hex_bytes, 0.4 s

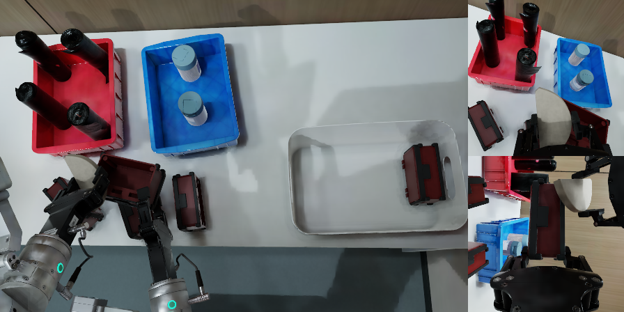R -200 666 97, -27 14 95, -9 -99 12, 46. L -290 618 123, 0 65 76, 93 -29 24, 46. Camera 861, -9 96 25, 100 9 0

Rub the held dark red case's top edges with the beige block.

800805801800800800FFC73498C7967F383B8156CE
